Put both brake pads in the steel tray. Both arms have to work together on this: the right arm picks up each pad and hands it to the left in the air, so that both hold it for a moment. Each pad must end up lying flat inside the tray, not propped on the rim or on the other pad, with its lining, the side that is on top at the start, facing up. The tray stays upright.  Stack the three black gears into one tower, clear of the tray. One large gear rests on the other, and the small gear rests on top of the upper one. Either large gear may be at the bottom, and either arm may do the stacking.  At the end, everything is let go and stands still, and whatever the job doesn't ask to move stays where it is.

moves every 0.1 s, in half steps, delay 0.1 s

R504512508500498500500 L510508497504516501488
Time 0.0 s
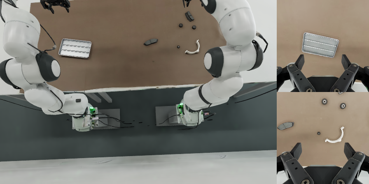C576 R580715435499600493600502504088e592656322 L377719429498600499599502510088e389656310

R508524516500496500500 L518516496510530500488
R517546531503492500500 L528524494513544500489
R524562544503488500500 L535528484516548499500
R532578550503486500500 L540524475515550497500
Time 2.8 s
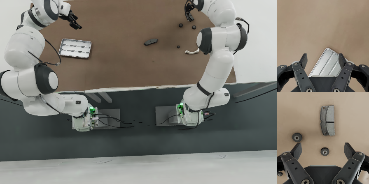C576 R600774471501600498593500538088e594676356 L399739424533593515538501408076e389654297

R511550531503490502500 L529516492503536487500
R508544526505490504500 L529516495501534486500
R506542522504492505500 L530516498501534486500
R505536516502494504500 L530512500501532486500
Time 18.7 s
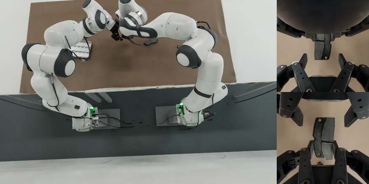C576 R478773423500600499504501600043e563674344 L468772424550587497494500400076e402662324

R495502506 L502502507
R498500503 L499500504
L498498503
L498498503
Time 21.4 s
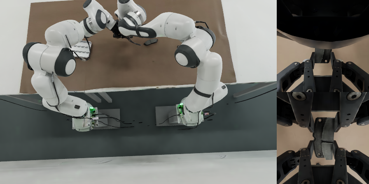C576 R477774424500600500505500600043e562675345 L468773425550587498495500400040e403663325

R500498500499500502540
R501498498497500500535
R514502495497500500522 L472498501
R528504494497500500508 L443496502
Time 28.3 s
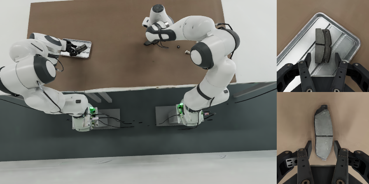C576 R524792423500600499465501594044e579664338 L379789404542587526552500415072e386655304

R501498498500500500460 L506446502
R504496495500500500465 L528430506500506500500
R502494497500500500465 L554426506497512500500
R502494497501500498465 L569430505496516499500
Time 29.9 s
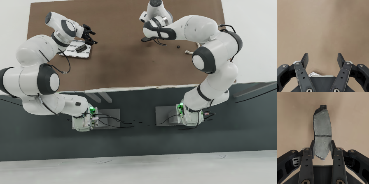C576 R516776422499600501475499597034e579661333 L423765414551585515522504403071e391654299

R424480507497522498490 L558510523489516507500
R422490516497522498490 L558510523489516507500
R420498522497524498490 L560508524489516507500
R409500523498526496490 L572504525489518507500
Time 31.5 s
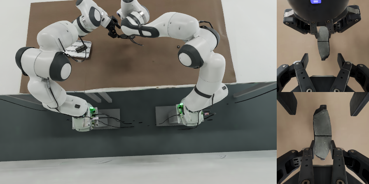C576 R479772422496600498504502600034e565672344 L464764423553585499494502400071e400660319

R501502518503504492490 L519544512497500508500
R501502518503504492490 L513536513497498508500
R501502518503504492490 L510534513495498506500
R501502518503504492490 L510534510495498506500
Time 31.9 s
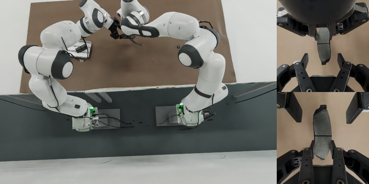C576 R479772422496600498504502600034e565672344 L467767423552585499494502400071e401661321

R501502518503504492490 L510536510495498506500
R501502518503504492490 L511540511495498506500
R499504514503504492490 L510538510495498506500
R497504510 L507532511496498505500
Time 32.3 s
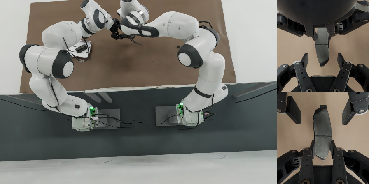C576 R480772423499600499505501600034e565673344 L468769423552585498494502400071e401661322

R498504506 L504526511496498505500
L504522511496498505500
L504520511496498505500
R503498502 L503520510496498505500
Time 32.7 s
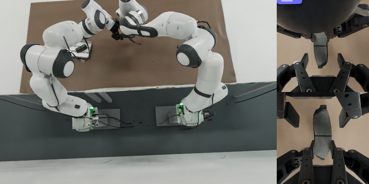C576 R479772424500600499506501600034e564674345 L468770424552586499494502400071e402662323

L503520510496498505500
L504522508496498505500
L504522508496498505500
L504522508496498505500
L504522508496498505500
L504522508496498505500
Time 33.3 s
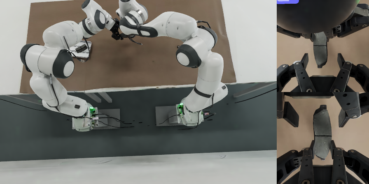C576 R479772424500600500506500600034e564674345 L468770424552586499494502400071e402662323

L501520508496500505500
L498514509
L497506508
L495502504
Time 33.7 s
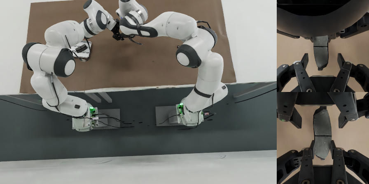C576 R479772424500600500506500600034e564674345 L469773424551586498494501400071e402663325

L493500502
L494498501
L496500499
L494500498
L494500498
L494500498
L494500498
L494500498
L494500498
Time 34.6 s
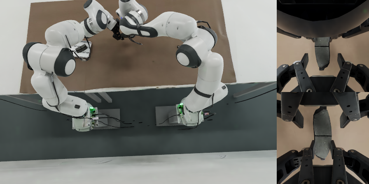C576 R479772424500600500506500600034e564674345 L469773425550587498494501400071e402663325

L497500498
hold
hold
hold
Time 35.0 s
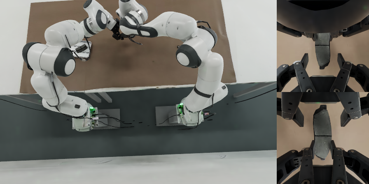C576 R479772424500600500506500600034e564674345 L469773425550587498494501400071e402663325

hold
hold
L498500499498500499460
L497498500500500500460
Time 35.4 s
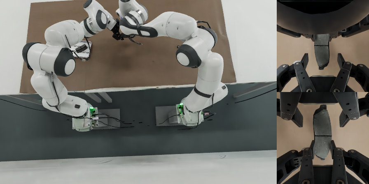C576 R479772424500600500506500600034e564674345 L469773425550587497494500400071e402663325

L499498502500500500460
L500498500500500500460
L502498501500500500462
L501498498500500500465
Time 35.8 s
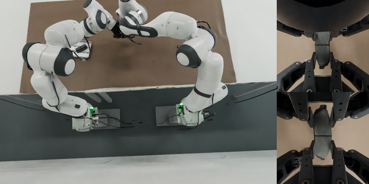C576 R479772424500600500506500600034e563674345 L468773425550587497494500400035e402663325

L501498498500500500465
L501498498500500500465
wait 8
R500498500500500500540
R500498500500500500540
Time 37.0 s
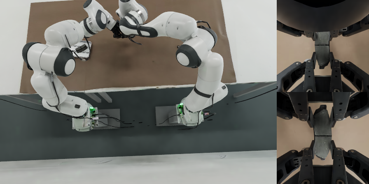C576 R479772424500600500506500600034e563674345 L468773425550587497494500400035e402663325

R500498500500500500540
R501500498500500500540
R528502496499498502529 L473498502
R556504496499498502515 L446498504
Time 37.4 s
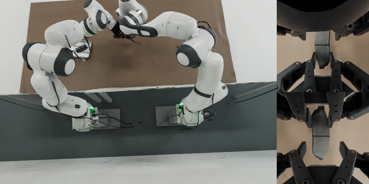C576 R479772425500600500507500600085e564673345 L468773424550587497494500400035e402663326

R584506499497496500500 L416498501500496500490
R600508502499492502500 L395498495501494498490
R604510500499490502500 L387496486503492500490
R575510492498492503500 L416492481504494498490
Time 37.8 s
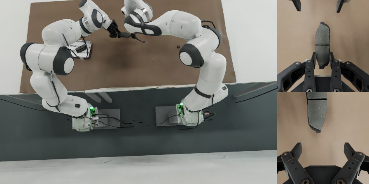C576 R492772429502600501505499600087e568671343 L457775427549587498498499400035e400662325

R572512492496492505500 L422486473504492498490
R570512498496490505500 L422484470502490497490
R579514506497488508500 L410486469504488495490
R564512502497490508500 L425486472504490495490
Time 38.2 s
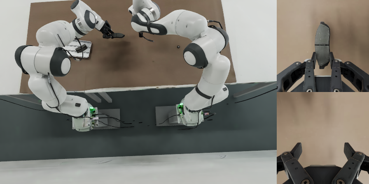C576 R504773431503600501501499600087e573668342 L445775425548588500503498400035e397661322

R568512504497490508500 L422486470505488494490
R569512505498490506500 L422486470505486494490
R577512509498490506500 L413486468505486494490
R560510504497492508500 L432484473506488492490
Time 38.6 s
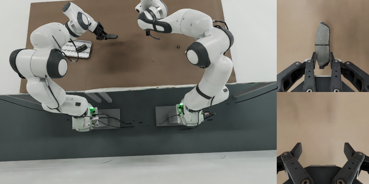C576 R515774435503600501497499600087e576666341 L433775423547588502510498400035e394659318

R562512505497492508500 L430484473506488492490
R565512507497490508500 L428484472506486492490
R574512512498488506500 L418484472506484492490
R558510507498490506500 L434484474506488492490
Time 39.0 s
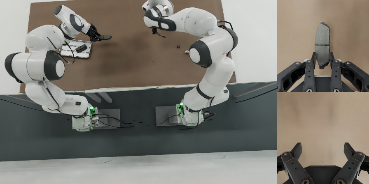C576 R527775439503600500493500600087e579666341 L421775420546588505516497401035e392657314

R561510507498490506500 L431484475508486493490
R562512508497490508500 L430484473509486492490
R571512512497490508500 L421484472509484492490
R558512507498492509500 L436484475509488492490
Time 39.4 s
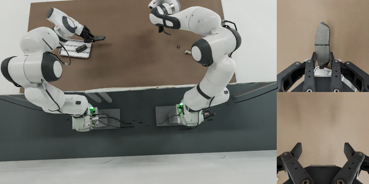C576 R538776443503600500488501599087e582665342 L409776418546588509523498403035e390656311

R558512510499492507500 L433484476508486493490
R561512509499490507500 L430484476508486493490
R570514514499488507500 L421484474508484493490
R554512509499490507500 L437486477508488493490
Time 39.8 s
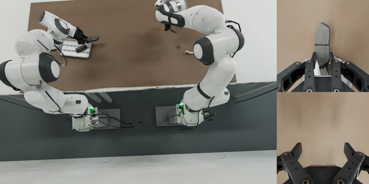C576 R549777447503600500485500599087e585665342 L398776416545588512530498405035e388656308

R557514511498490509500 L434486474508488493490
R560514514497490508500 L430484473508488493490
R568518520497490508500 L421484472508486493490
R552518515498492509500 L436484475508488493490
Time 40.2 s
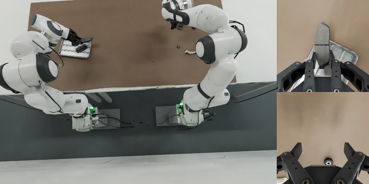C576 R561777450504600500480501598087e588666343 L386776414544588516537498407035e387656307

R552522520498490509500 L434484474506488495490
R553528526498490509500 L431486475508488496490
R562532531498488509500 L421486472508486496490
R546530528498492509500 L437488474508490496490
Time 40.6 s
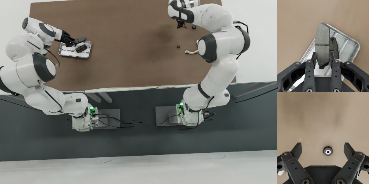C576 R572778453504600500476501597087e591666344 L375776412544588519544498410035e385655306

R535540530498492509500 L435496473508490496490
R526550528499492507500 L434504474507490498490
R522556527499492507500 L433512476507488498490
R516550522499492507500 L445512480507490498490
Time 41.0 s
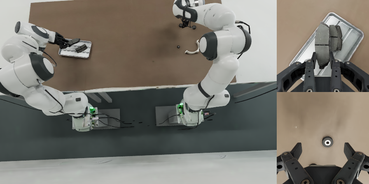C576 R579782455503600500474501596087e593668347 L364777409542588522549498413035e383655305

R507546518499494507500 L460524487507494498490
R496540515499496507500 L474534495507496498490
R491536511499496507500 L482540501507498498490
R490534510501496506500 L484542505507498498490
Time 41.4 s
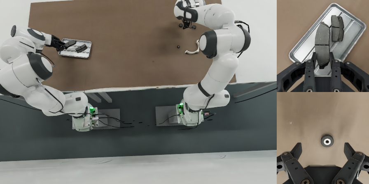C576 R581787456503600499473501596087e594670349 L359780406542588523551498414035e382656306

R490532510501496506500 L482538507507498498490
R491528508501498506500 L484528508508498499490
R492522507 L484524511508498499490
R492518507 L486520512508496499490
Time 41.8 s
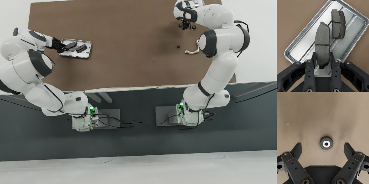C576 R581789457502600500472501596087e594671350 L359785405543588522551497414035e381657309

R492516507 L489520511508496499490
R492516507 L489522511508496499490
R492516507 L489520511508498499490
R492516507 L489516511508498499490
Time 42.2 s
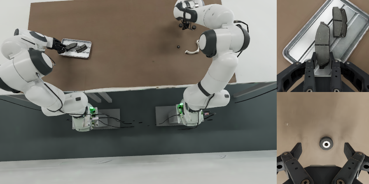C576 R581789457502600500472501596087e594671351 L358787405543588522551497414035e381657311

R494514505 L490510513508498499490
R494510505 L490506513510498500490
R495504504 L490504513510498500490
R495500504 L490504513510498500490
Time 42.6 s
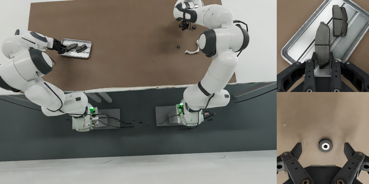C576 R581792457501600500472500596087e594672352 L358788405543588522551497414035e381657311

R496498502 L490504513508496499490
R496498502 L490504513508496499490
R496498502 L491504511508496499490
R494498501 L491504511508498499490
R494498501 L491504511508498499490
R494498501 L491504511508498499490
R494498501 L491504511508498499490
R494498501 L491504511508498499490
R496498502 L490504510507498501490
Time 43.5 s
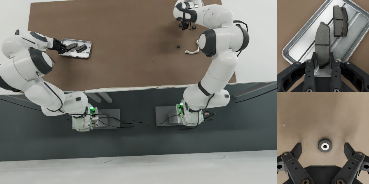C576 R580791458501600500472500596087e594672352 L358788406543587524551498414035e381657312

L491504505
L495502504
hold
hold
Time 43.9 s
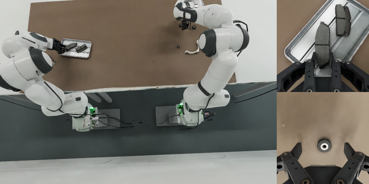C576 R580791458500600500472500596087e594672352 L357788407542587525551500414035e380657312

hold
hold
hold
hold
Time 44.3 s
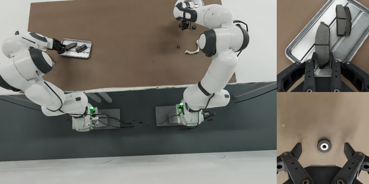C576 R580791458500600500472500596087e594672352 L357788407542587526552500414035e380657312

R498500499497500500460 L501500498500500500515
R500500500497500500460 L501498498500500500515
R500500500498500499460 L501498498500500500515
R500500497498500499460 L501498498500500500512
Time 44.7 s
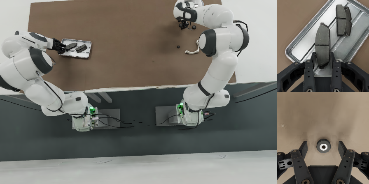C576 R580791458500600500472500596051e594672352 L357788407542587526552500414050e380657312

R501500496498500499460 L501470496
R501498496498500499460 L499442492
R501498496498500499470 L492420474
R501498496498500499470 L487406452
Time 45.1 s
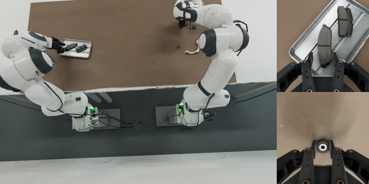C576 R580791459500600500472500596030e594672352 L356784409542586528552502414050e381657309

R501498496498500499470 L483400431
R501498496 L487418432
R501498496 L487430422
R501498496 L487440412493500499500
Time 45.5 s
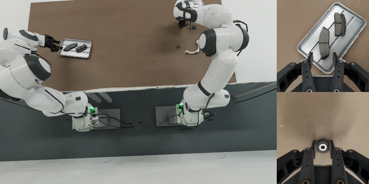C576 R580791458500600500472500596030e594672352 L352771404543586529552503414050e382655300

R501498496 L484440404492500501500
L486450413492500501500
R504474498 L484444407493500502500
R507448498 L483440401493500502500
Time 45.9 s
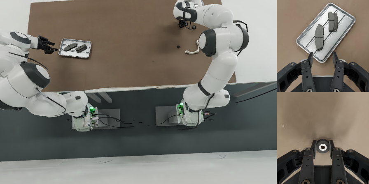C576 R580791458500600499472501596030e594672352 L347764395543585529551503414050e384654291

R533436493500508500490 L491454417493498502500
R558432487500512500490 L499470436493498502500
R576438480500516500490 L510488455492498501500
R590458476501518498490 L514500465490500503500
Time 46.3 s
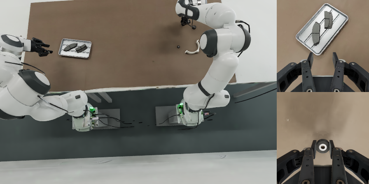C576 R586784458500600499476501597030e596670350 L345757389544585530552503415050e386654284

R591476474503518500490 L512504469490500503500
R586492471503518500490 L510504470490500503500
R566498470500514500490 L510504470490500503500
R551508474503510500490 L509502472490500503500
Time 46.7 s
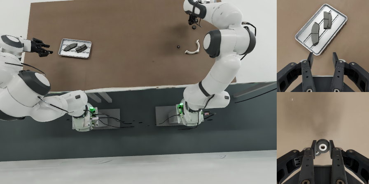C576 R599781457500600498485502599030e598669348 L345758388544585530552503415050e386654283

R536512477503506500490 L509502472490500503500
R530516480 L509502472490500503500
R526516482 L509502472490500503500
R525516487506504499490 L509502472490500503500
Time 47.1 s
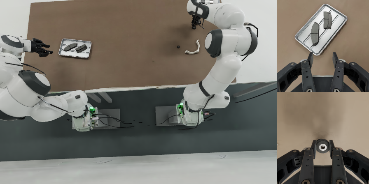C576 R604784455500600497487503599030e600669347 L345758388544585529552502415050e386654283

R519512489506504499490 L508500476493500502500
R515512491 L508496483
R508514493 L506496489
R506518495 L503496492
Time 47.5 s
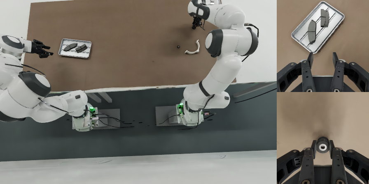C576 R605785454500600497488503599030e600669347 L346758385543586527552500415050e386654282

R506522495 L502498494
R507518498 L502500494
R507514498 L502500494
R507508498 L502500494
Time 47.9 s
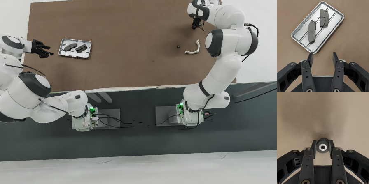C576 R605788454500600497488503599030e600669348 L346758385543586527552500415050e387654281

R507506498 L501498496
R507504498 L501498496
R507504498 L502498497
R507504498
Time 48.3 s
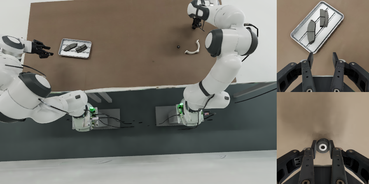C576 R605788454500600497488503599030e600669348 L346758385543586526552500415050e387654281

R507504498
R505502496
R504500495
R499498494
